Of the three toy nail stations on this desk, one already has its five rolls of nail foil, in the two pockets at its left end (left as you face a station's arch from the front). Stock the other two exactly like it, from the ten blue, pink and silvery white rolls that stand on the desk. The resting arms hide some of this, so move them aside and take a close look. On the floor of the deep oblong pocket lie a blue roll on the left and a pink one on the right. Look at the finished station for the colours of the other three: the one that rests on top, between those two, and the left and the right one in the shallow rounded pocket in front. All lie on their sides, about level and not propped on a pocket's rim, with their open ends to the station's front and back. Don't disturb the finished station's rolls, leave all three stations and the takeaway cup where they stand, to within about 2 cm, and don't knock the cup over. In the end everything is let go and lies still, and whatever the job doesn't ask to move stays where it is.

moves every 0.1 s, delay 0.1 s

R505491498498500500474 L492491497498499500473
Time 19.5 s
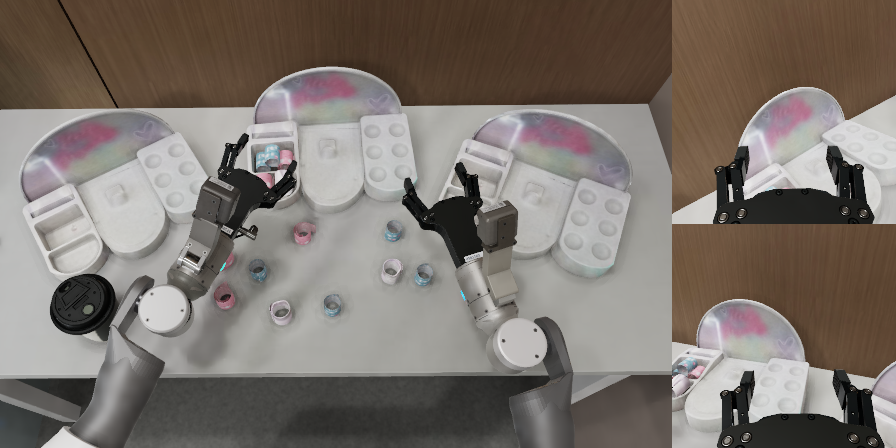C562 R533671360469494595595497531072e572678219 L475666367546493589587524457072e409674235

R510481497496500499473 L484481494496498500473
R525464492493501497483 L462467487491496500483
R535455488488501496500 L445459480486494500500
R541456486488501496500 L436466476486492501500
R542463486489501496500 L436482475485492501500
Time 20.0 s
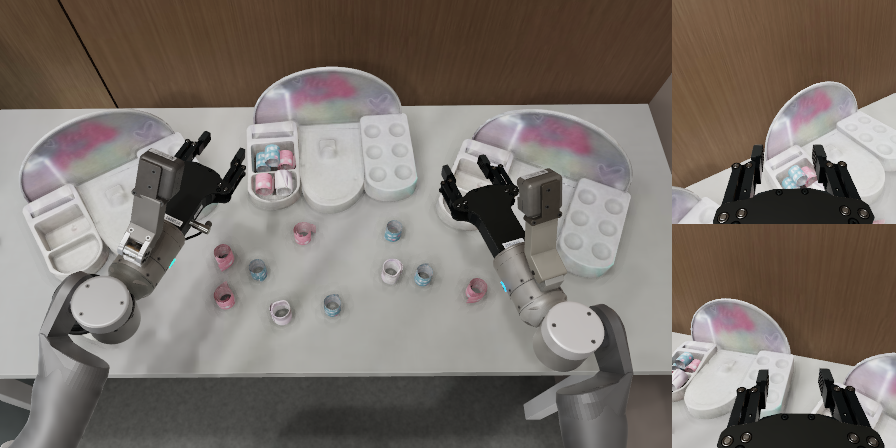C562 R543659356470512595595499530046e580675219 L457654361539510591590516460046e400670230

R543480486488502495500 L435494476484492500500
R543489487487502495500 L434495477485492500500
R543496487486501496500 L434498477485491501500
R544495487487501496500 L433498477484491501500
R544497488487502495500 L435498477484492501500
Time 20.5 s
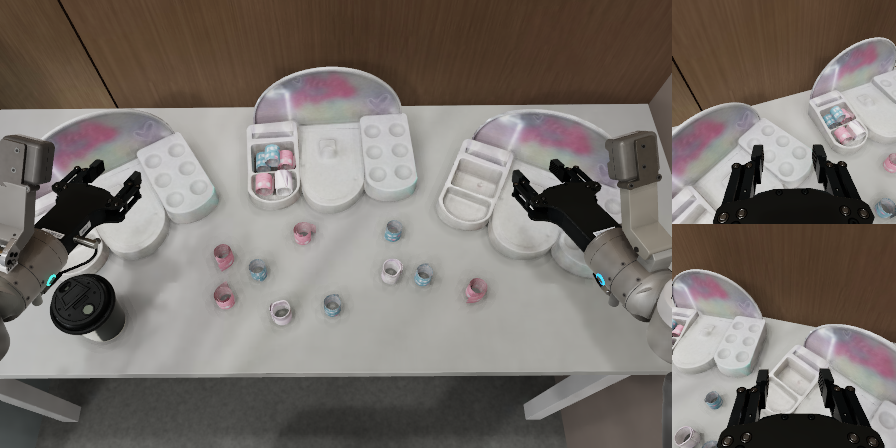C562 R564653348473538588596500530046e593667222 L424653348526539588595504470046e388663221

R543497488487502495500e535468501 L435497478485492501500e474473491
R530497492491501497500e529471498 L453498485490494500500e477474491
R521499496495502498500 L468498492494495502500
R508502497 L487501496497498501500
R503500499e505494498 L495499499e496495498
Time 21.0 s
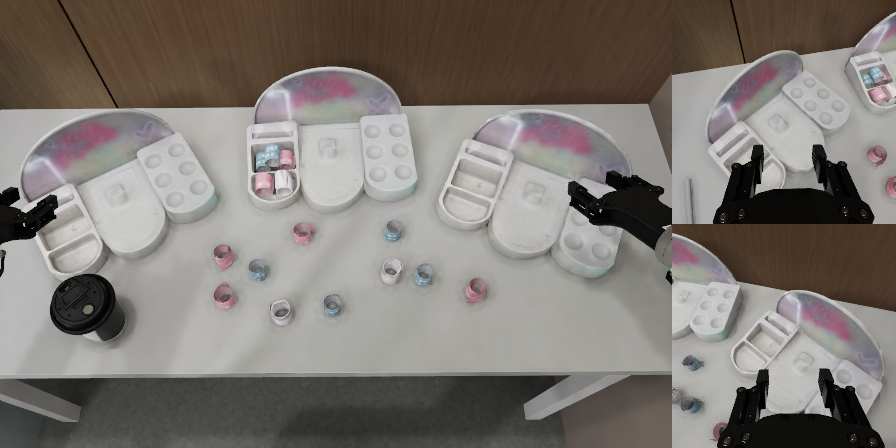C562 R579652344477554581596500527046e605657223 L402653340518556581598500479046e380654217

Re505494498 Le497496498
hold
hold
hold
R495511495499499499500
R489520489498497499500
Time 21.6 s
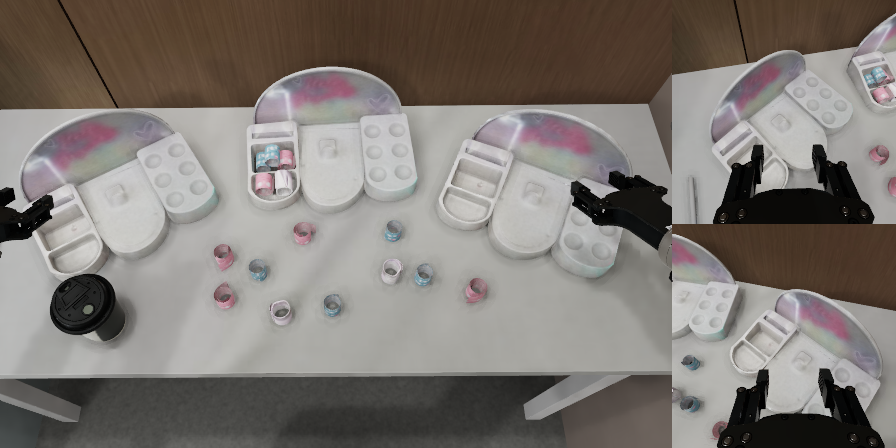C562 R580653343477554581596500527046e606655220 L401652340517556581598500479046e379653217

R472545474495494498500e501497468
R459566462494493498500e499496457
R453579454491491498500
R453579453491491498500
R465556467494494499500
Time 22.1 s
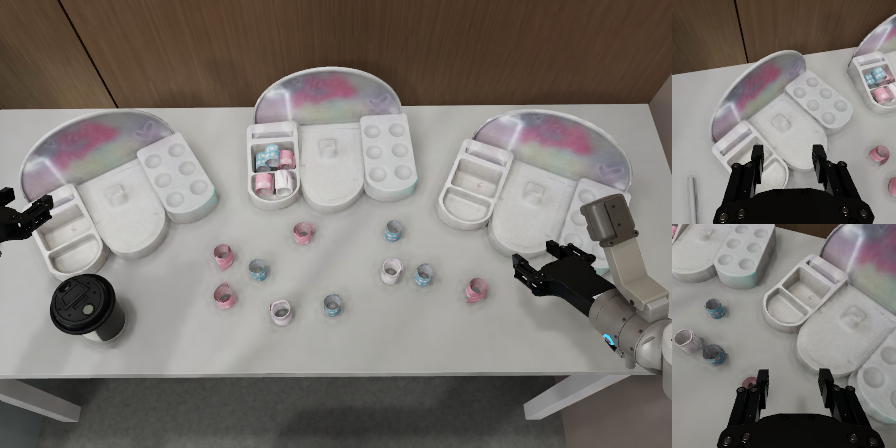C562 R563680328471562573593499538046e605654206 L401652340517556581598500479046e379653217

R477535478496496500500
R491513492
R496504496
hold
hold
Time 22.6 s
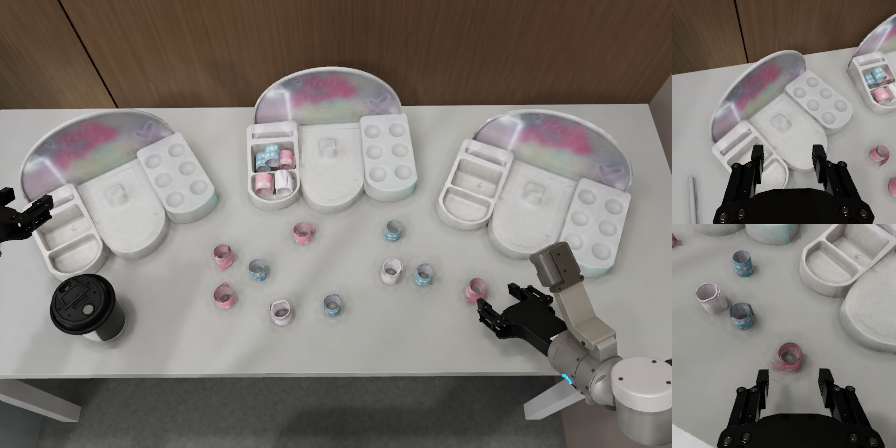C562 R555693320468565569591500543046e604654200 L401652340517556581598500479046e379653217

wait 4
R498508506
R495517511
R493522513
R493522512
R495517509499500500490
R496512507499500500490
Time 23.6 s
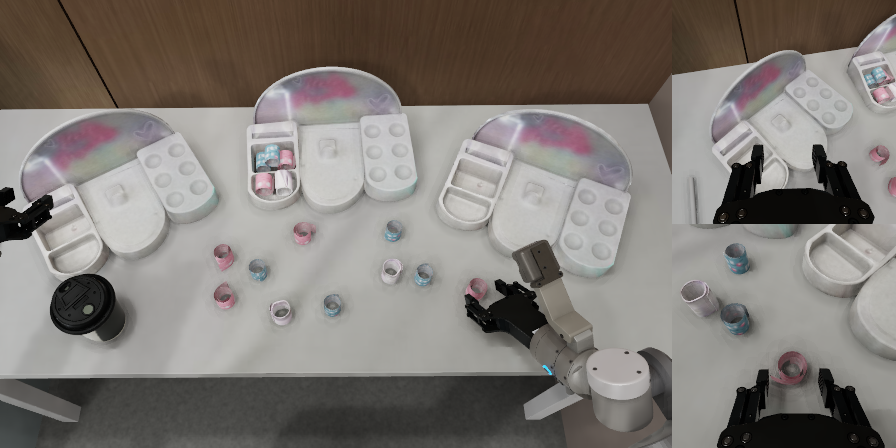C562 R553702325468565569591500542045e602657205 L401652340517556581598500479046e379653217

R498505504500500500474
R499501502500500500478
R500500501500500500487
R500500501500500500489
R500501500500500500490
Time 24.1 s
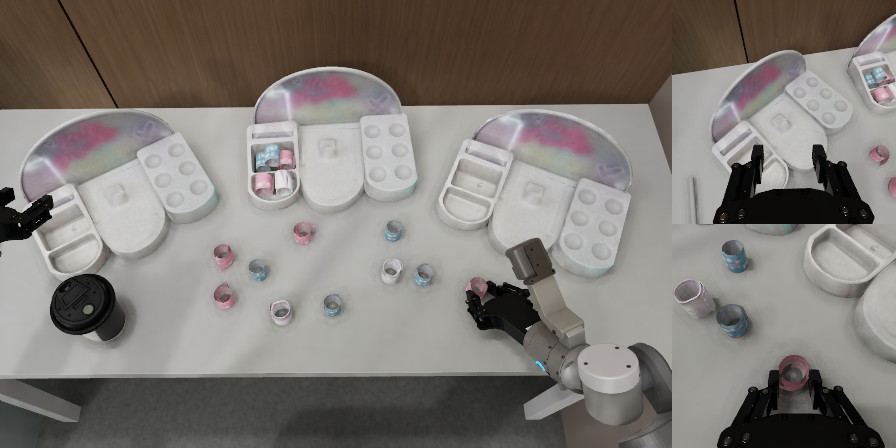C562 R552703327468566568591500542027e602658207 L401652340517556581598500479046e379653217

R500501500500500500490
R500491500
R500482500
R500467505501496496490
R501459508501492492490
R503467519502481482490
R504483526501473473490
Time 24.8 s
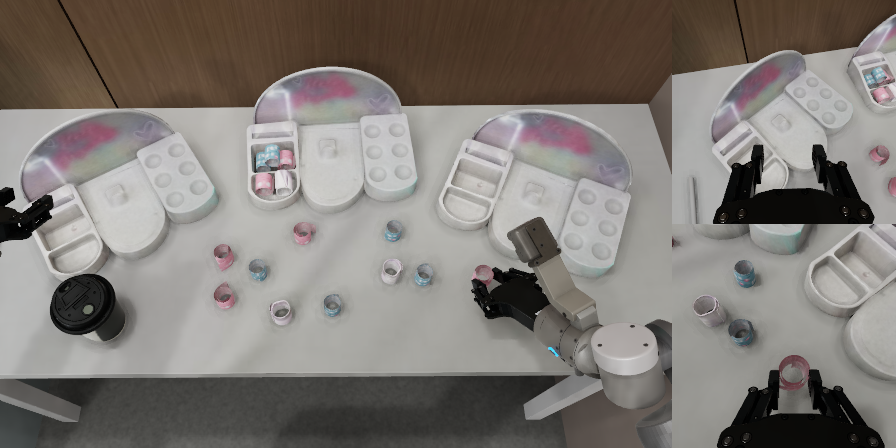C562 R552691328467569565585492552027e606654214 L401652340517556581598500479046e379653217

R508494530500470468490
R507498530500469468490e507462561
R507499531500469468490
R507498531500469468490
R504498530500469469490
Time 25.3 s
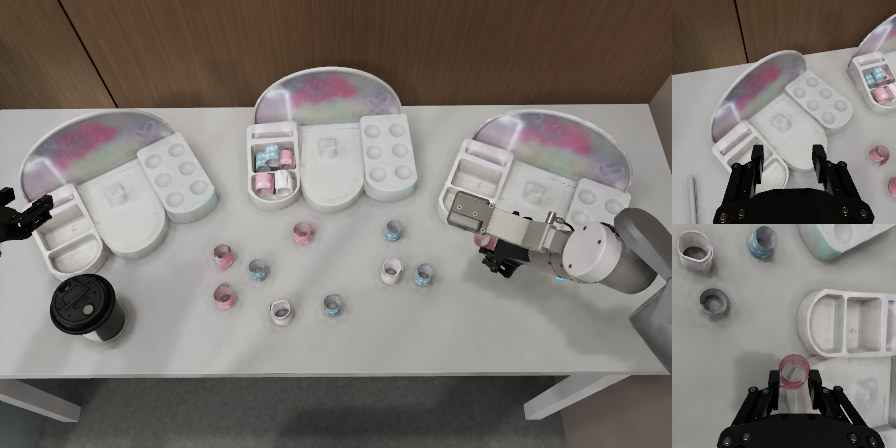C562 R555689342479585549528458586027e612635244 L401652340517556581598500479046e379653217

R505498530500470469490
R505499529500470469490
R506499530500469469490
R506501529500470469490
R506503529500470469490e478479530
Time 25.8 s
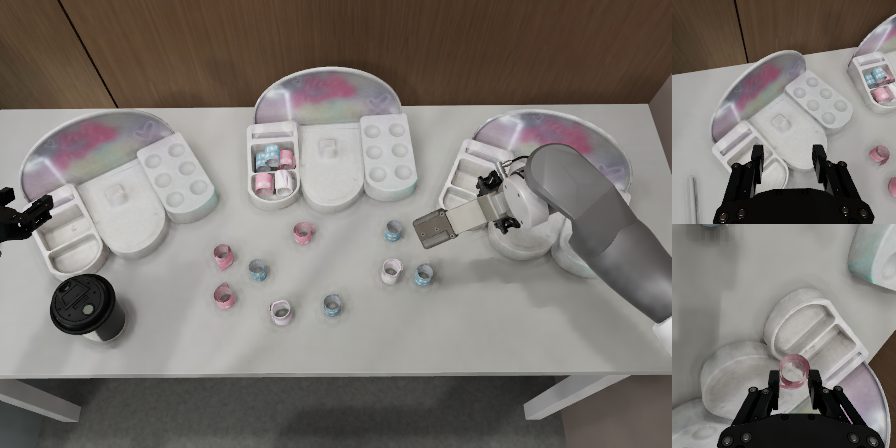C562 R557689358504590544452463579026e602627265 L401652340517556581598500479046e379653217

R506505528500470469490e478479527
R509504529500471469490
R506505519499480478490
R504503511500489488490
R503500505500496495490
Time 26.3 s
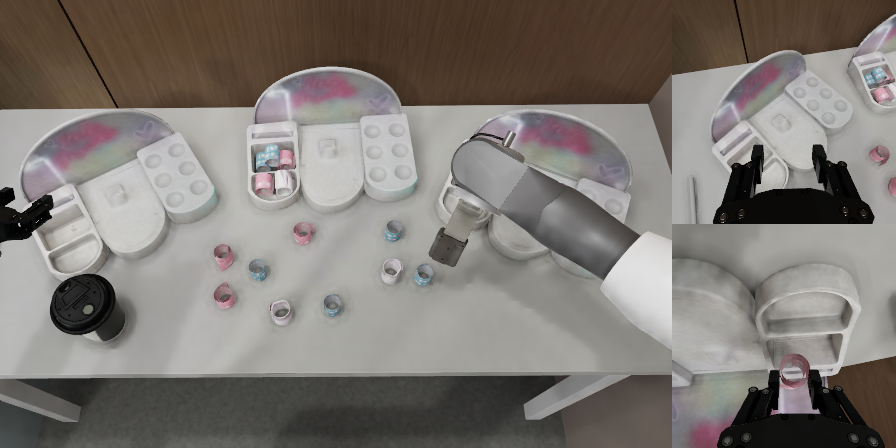C562 R559691370523583551411497545026e592621276 L401652340517556581598500479046e379653217

R502499502e498494502
R501499501
R502499501
hold
R502499501
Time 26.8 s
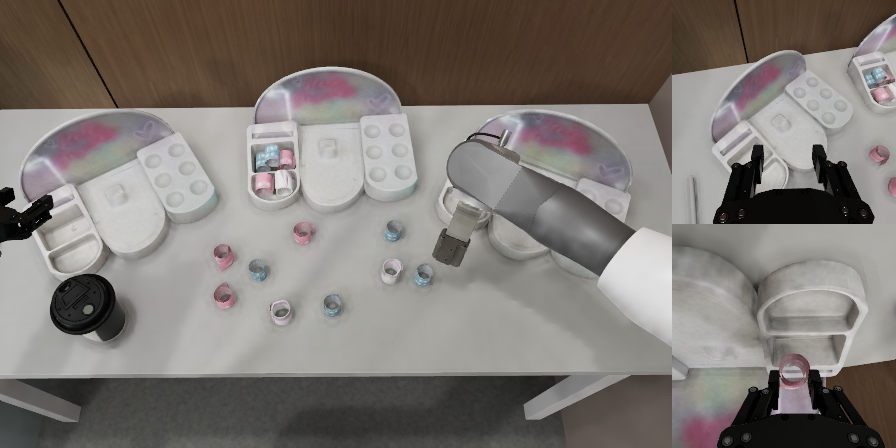C562 R559692371525582551410500543026e591620277 L401652340517556581598500479046e379653217

R502499501
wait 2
R499503502
R497507504
R496514503
R499519501
R500519499
R501517499
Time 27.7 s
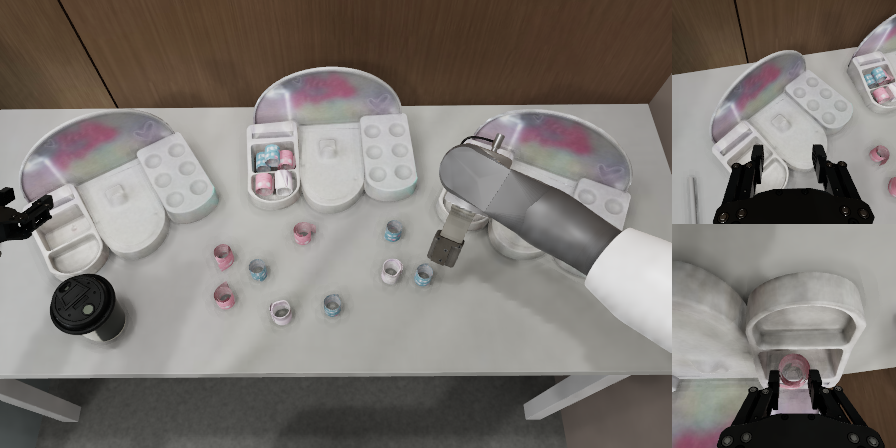C562 R558697373525582552410500544026e589621278 L401652340517556581598500479046e379653217

R500512499e497498502
R501508499e498496502
R501501501501500499514
R501500500500500499505
hold
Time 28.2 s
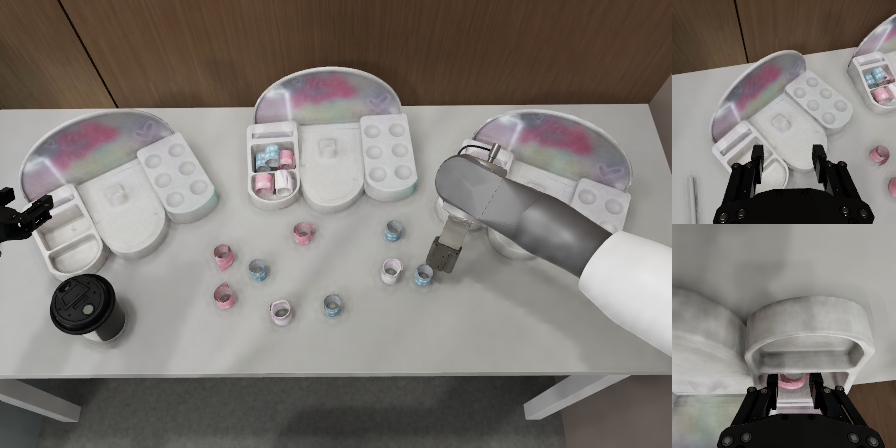C562 R558701372525582552410500544032e588622279 L401652340517556581598500479046e379653217

hold
hold
hold
R500491500
R500482500
R500471501
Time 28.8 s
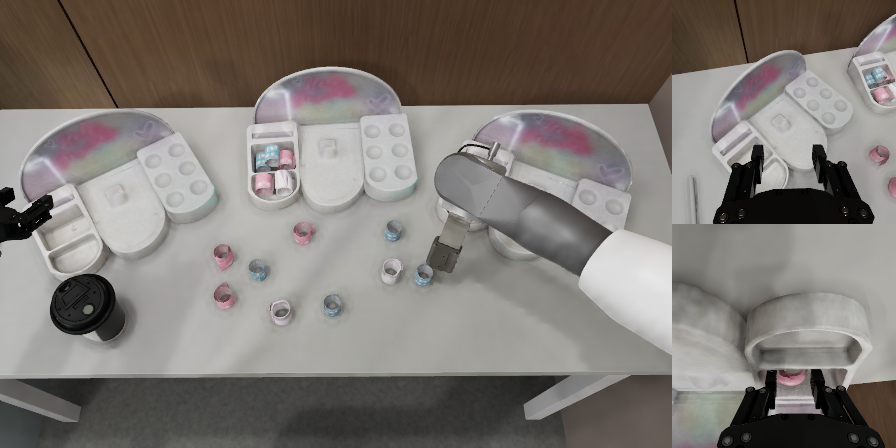C562 R558699372526582551410501544031e589621279 L401652340517556581598500479046e379653217

R500465500
R496476494498505508514
R492491487494511516514
R490498477489518525509e510494493
R488499470485523532500e515496489
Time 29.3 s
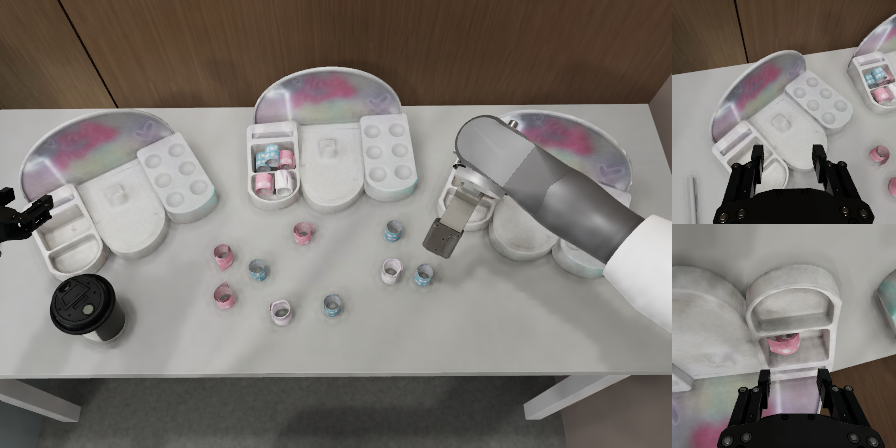C562 R555690367516590541416490554044e592617277 L401652340517556581598500479046e379653217

R491496471485524533500
R489498470484525533500
R488501467483525533500
R487500468484525534500
R489504468484525534500e525512469
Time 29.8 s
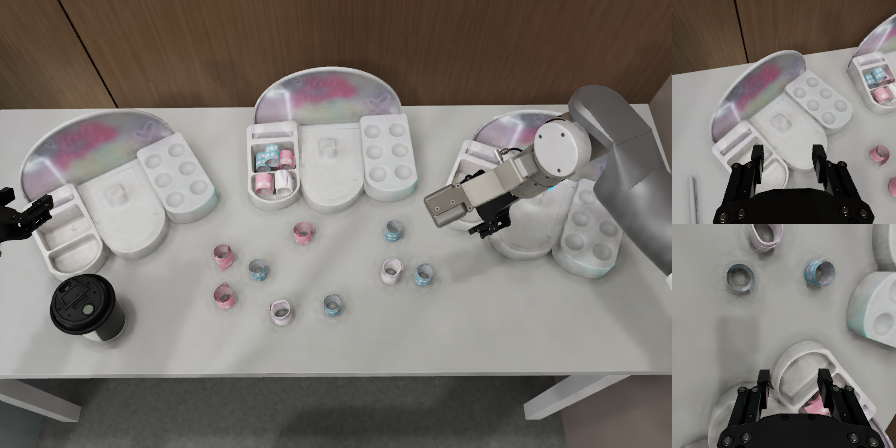C562 R546689350468593516463473589045e602620268 L401652340517556581598500479046e379653217

R488508467483524534500e523513466
R491514466483523531500
R489515466483523531500
R493512475488516522500
R498510483493509512500
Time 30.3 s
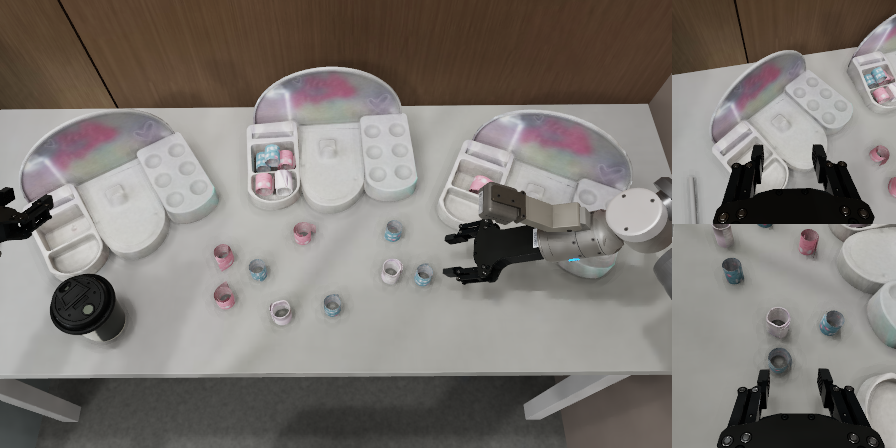C562 R539692334425564515515494599045e612627252 L401652340517556581598500479046e379653217

R498502493497504506500
R500502497
hold
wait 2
R496508502
R491517504
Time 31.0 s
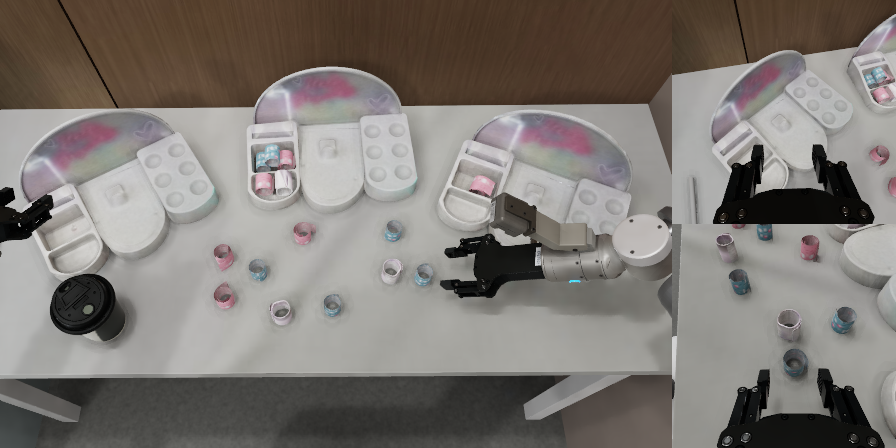C562 R538694331421558517521500598045e613629248 L401652340517556581598500479046e379653217

R488522503
R488522503
R491517502500500499491
R493512500500500500491
R497507500500500500474
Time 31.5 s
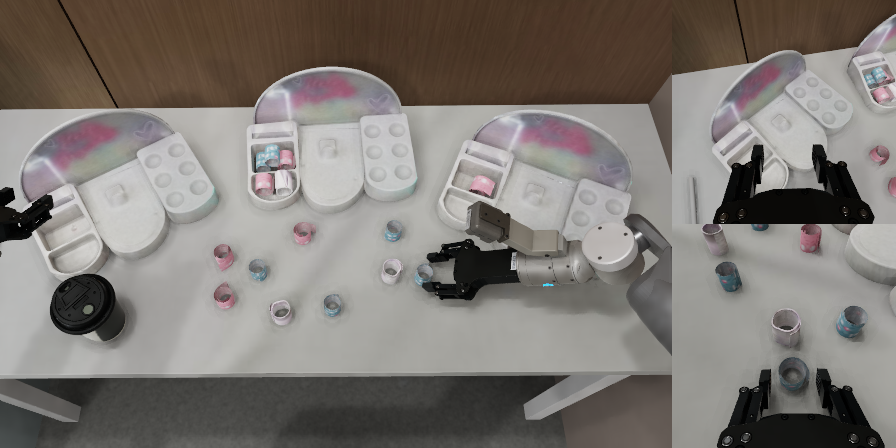C562 R533702333421558517521500598040e610633252 L401652340517556581598500479046e379653217

R499504499500500500479
R501501500500501500488
R501501499500500499491
R501501499499500499492
R501501499499500500492
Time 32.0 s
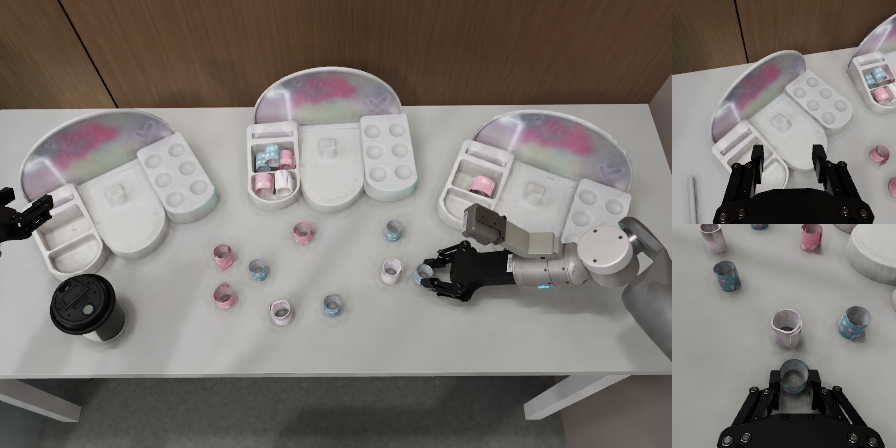C562 R532703333421558518521500598025e609633252 L401652340517556581598500479046e379653217

R501492499
R501482500
R502467505503498496490
R503458508505495492490
R507467519510487482490
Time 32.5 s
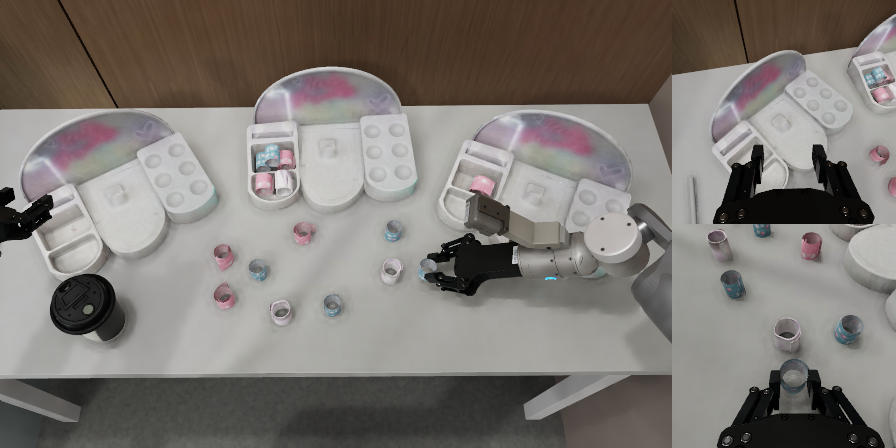C562 R533695333423562516519498598025e610630253 L401652340517556581598500479046e379653217

R512483528514481474490
R511491532515480471490
R513496532515479470490
R512497532515478470490
R512497532515479470490
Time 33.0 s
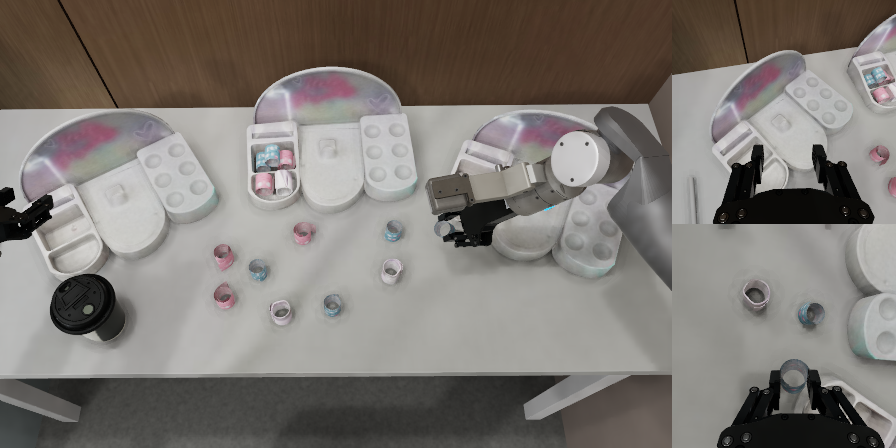C562 R539689347457589513476475594025e602621267 L401652340517556581598500479046e379653217

R513498531515479470490
R513499531514479470490
R513499531514479470490
R512499530514479470490
R513499529514479470490e480482513
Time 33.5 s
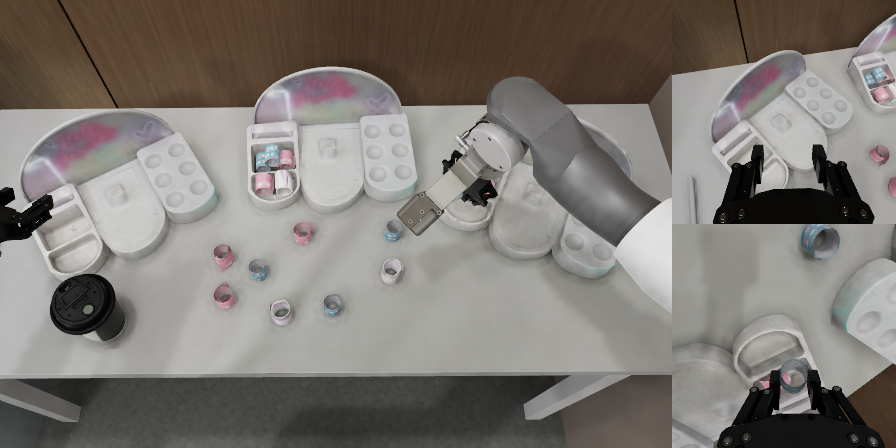C562 R547689364502595531429479567025e590613279 L401652340517556581598500479046e379653217

R512499529514479471490e481484512
R510499520510486479490
R505501509505492488490
R502500505502496494490
hold
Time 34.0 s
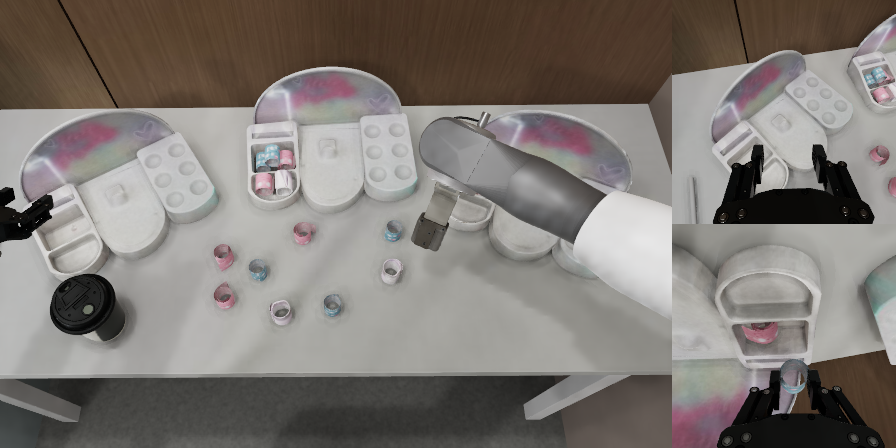C562 R552688375525582551410500544025e583609283 L401652340517556581598500479046e379653217

hold
hold
hold
R501507498
R500514497501499500490
R500519496
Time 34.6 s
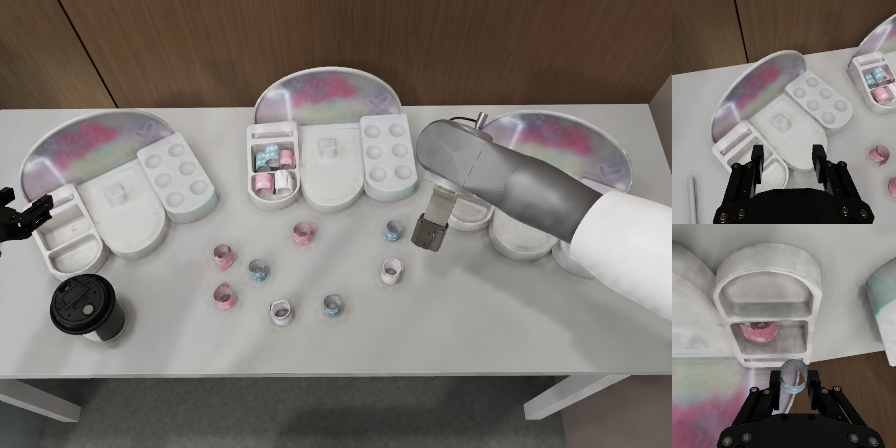C562 R551689375525582552410500543025e583609283 L401652340517556581598500479046e379653217

R501520496
R501514498
R500509499
R500504500500500500514
R500502500500500500505
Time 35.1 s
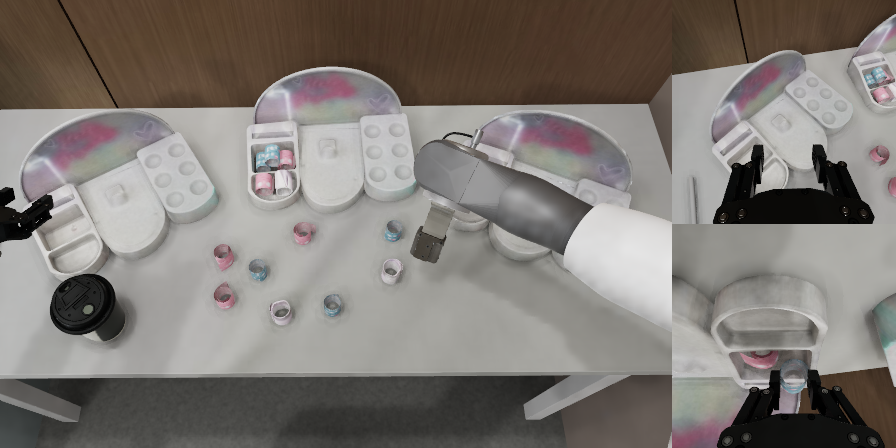C562 R551696374525582552410500543026e582612284 L401652340517556581598500479046e379653217

hold
hold
hold
hold
hold
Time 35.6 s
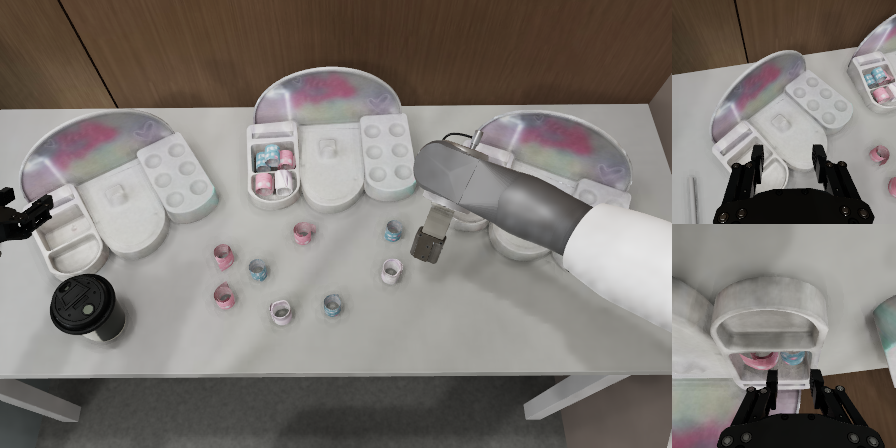C562 R552696374525582552410500543030e582612284 L401652340517556581598500479046e379653217

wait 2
R500494500
R500488500
R499481499499502502500
R498477498498503504500
R492484493494510514516
R487493488489517523516
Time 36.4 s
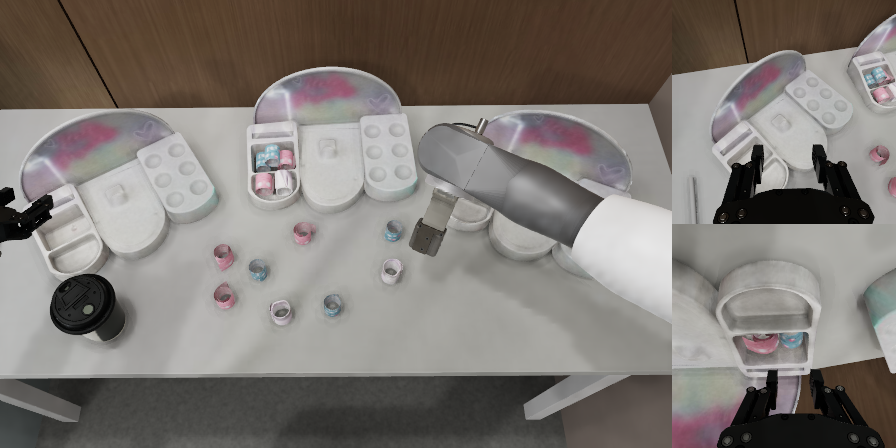C562 R550690373522585548412497547033e584609283 L401652340517556581598500479046e379653217

R486497487487521528510
R486499485486523529500
R487499485486524529500e509505495
R485499485486524530500e511506493
R487498485486524529500
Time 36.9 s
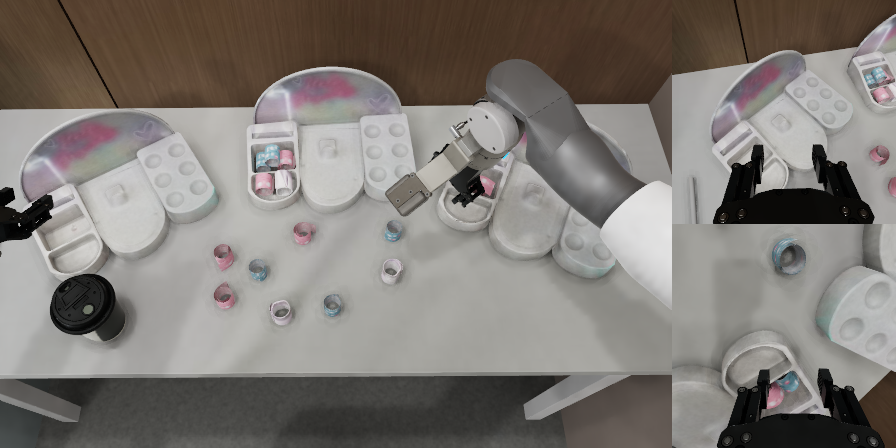C562 R541689364487597521446475580045e587613281 L401652340517556581598500479046e379653217

R487499484486524529500
R486503484485523530500
R486506484485523530500
R487509485486523529500
R486510484486522528500
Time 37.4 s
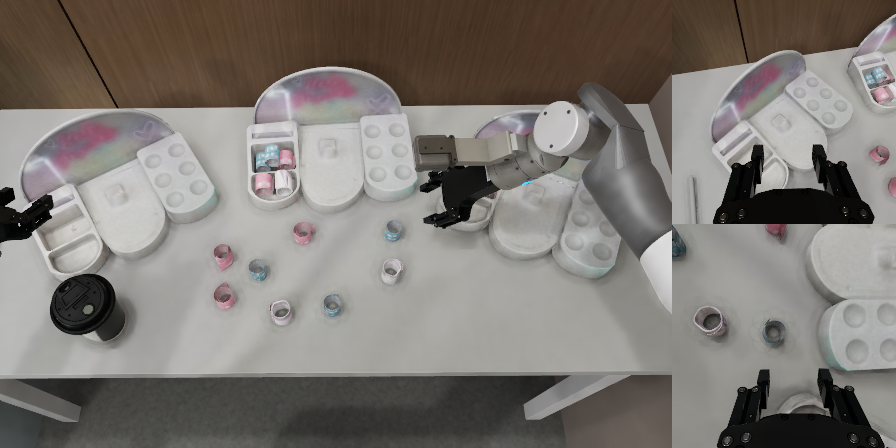C562 R532690356442581512499484599045e595622274 L401652340517556581598500479046e379653217

R490508487490515519500
R495506491494509511500
R496500497498504506500
hold
R500497500
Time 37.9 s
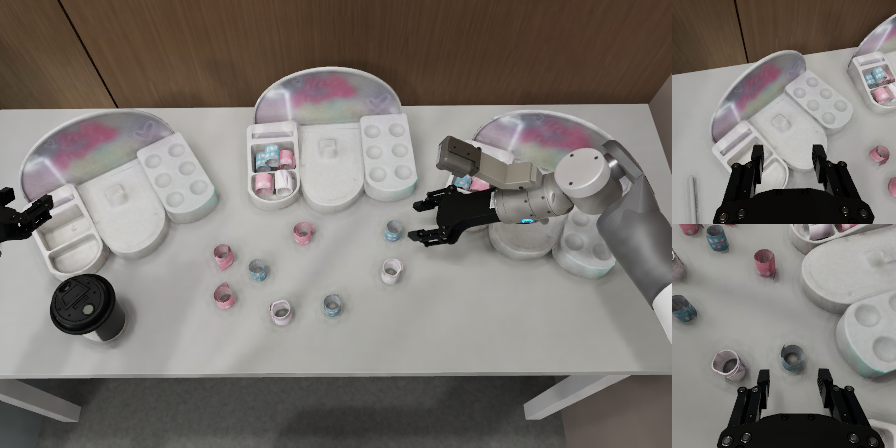C562 R528694351427566516522500598045e600630267 L401652340517556581598500479046e379653217

R500497500
R500498501
R500498501
R500498501
R500498501
R500498501
R500498501
R500498500
R499498500
R499498500
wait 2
R495507501
R490516503
R486523502
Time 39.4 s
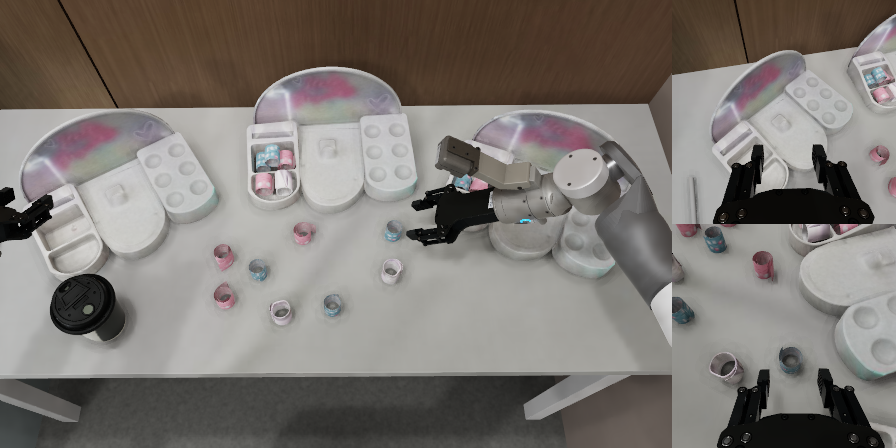C562 R526695352426565517522499598045e599631267 L401652340517556581598500479046e379653217

R487524501
R491519500499500500491
R494513500499500500491
R497507501500500499474
R499504500500500499479
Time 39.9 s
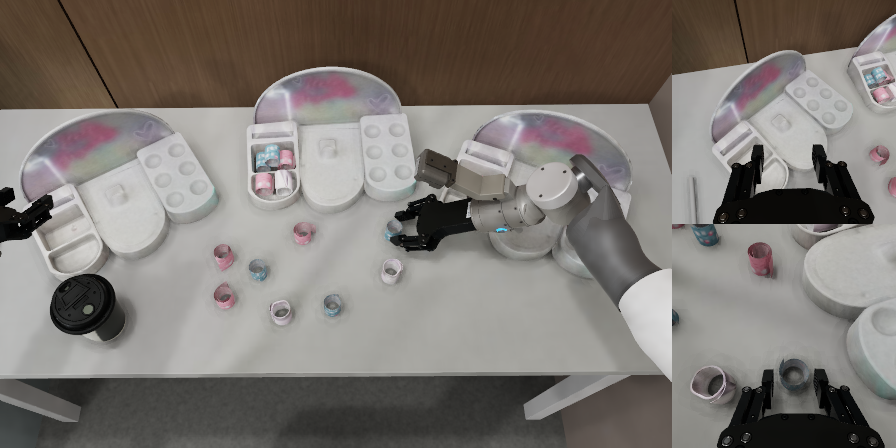C562 R521703353426565517522500598033e594635270 L401652340517556581598500479046e379653217

R500502499500500500487
R500501499500500500491
R500501499500500500491
R501501499500500500491
R501492500
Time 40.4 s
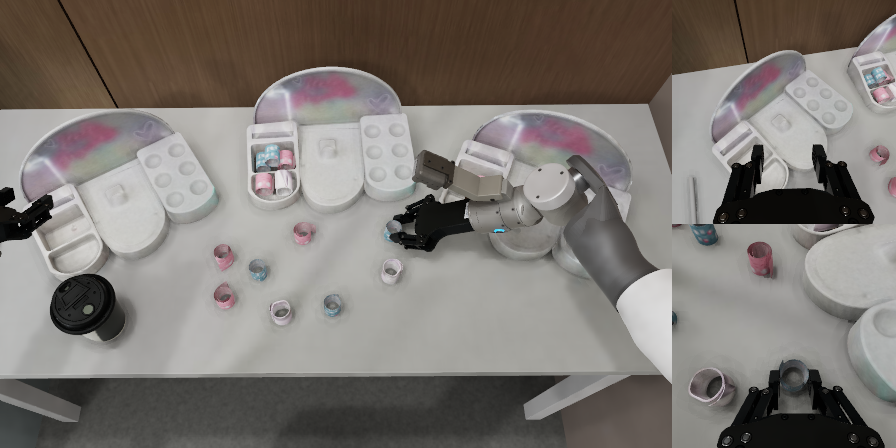C562 R521703353426565517522500598026e594634270 L401652340517556581598500479046e379653217

R501483500
R503466502502497496490
R506456504504494492490
R513465510510487483490
R520480513514481474490
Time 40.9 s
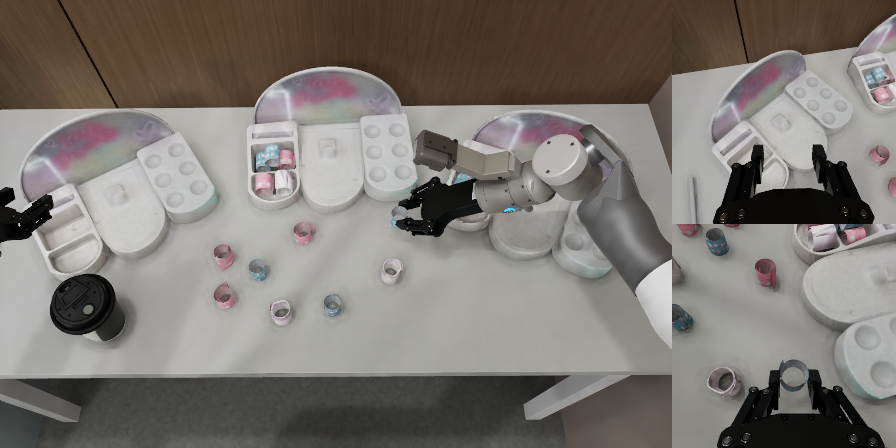C562 R524691354432572515515494599026e596628271 L401652340517556581598500479046e379653217

R521490514514479471490
R522495515515479470490
R524499515515479469490
R522499513515478469490
R521499513514478470490
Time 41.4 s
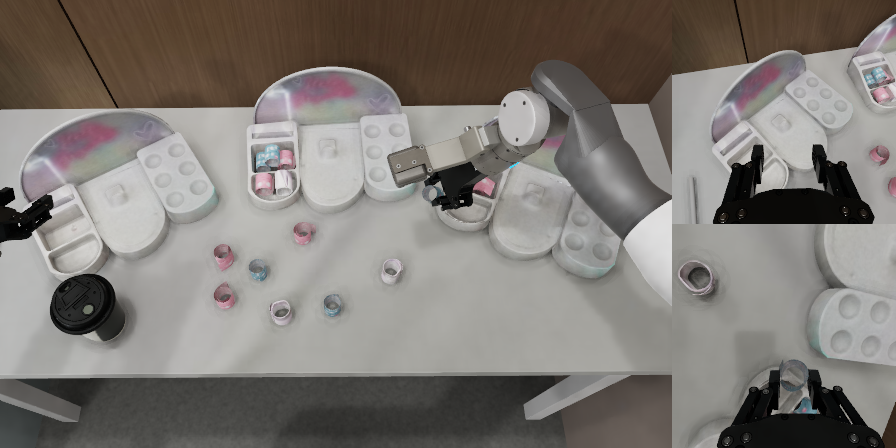C562 R537688361473594519467472590026e591614279 L401652340517556581598500479046e379653217

R522499513514478470490
R522499513515478469490
R521500512514478470490
R520500512513478470490
R521500512513479470490
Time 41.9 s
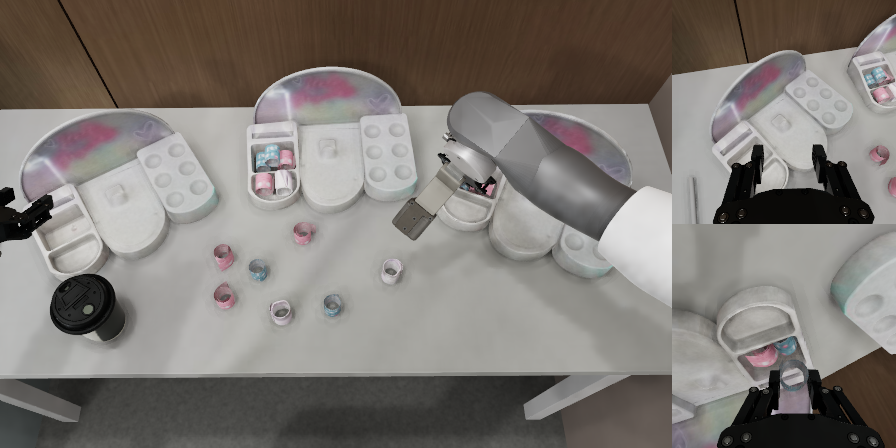C562 R549687369515589543422484560026e587606281 L401652340517556581598500479046e379653217

R514501507509485480490
R508501502505492489490
R505499502503497495490e498493501
Re498494501
hold
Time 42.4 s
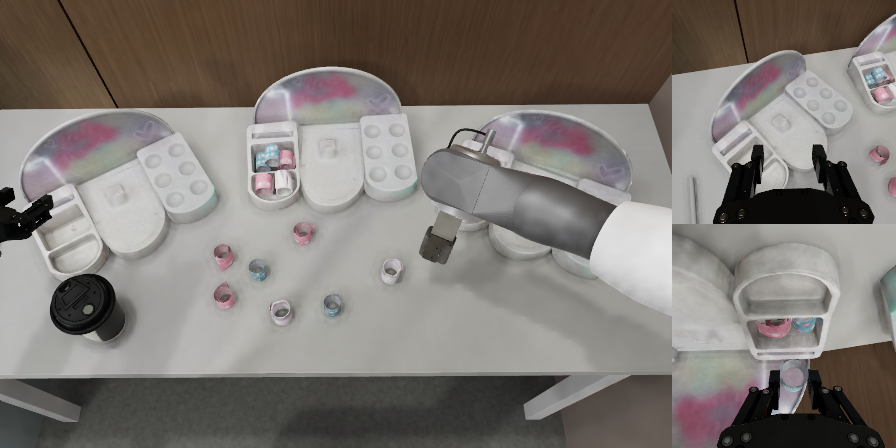C562 R555687372527577558410500543026e586603281 L401652340517556581598500479046e379653217

hold
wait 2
R499504498
R499508497
R499515497
R500519498
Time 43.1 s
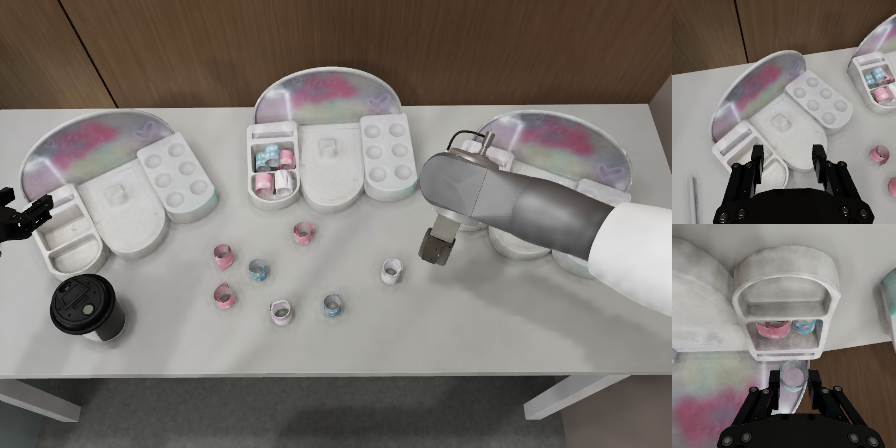C562 R554688372527576558410499543026e585603282 L401652340517556581598500479046e379653217

R501519498
R501517499
R501512500
R501508500
R502503500500500499514
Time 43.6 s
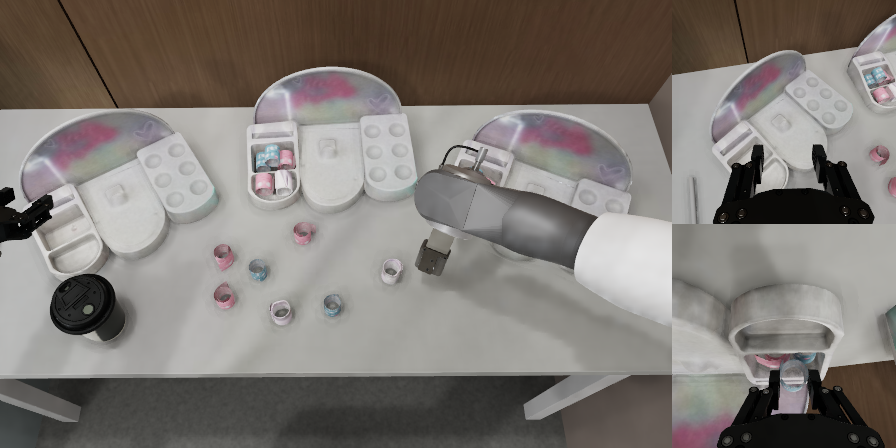C562 R554696372527577558410500543026e584607283 L401652340517556581598500479046e379653217

R501502499500500499505
hold
hold
hold
hold
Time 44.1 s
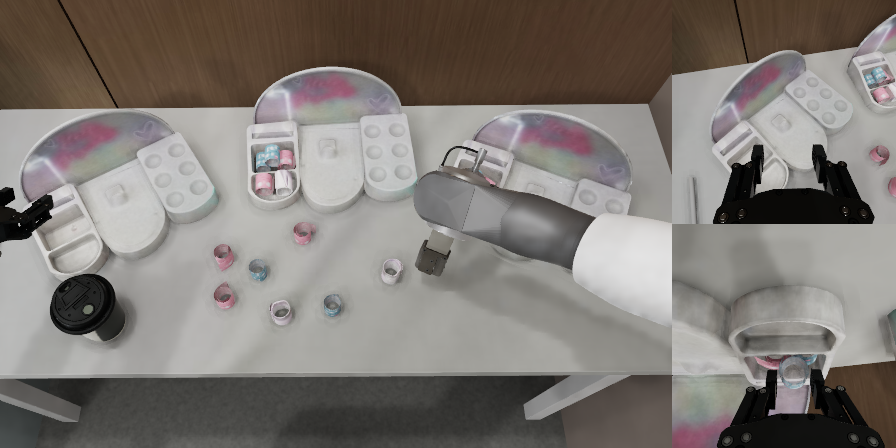C562 R554696372528576558410500543031e584607283 L401652340517556581598500479046e379653217

R501495500
R500488500
R499480499499501502500
R498476498498502504500
R492484490491508514515
R485494480485513524515
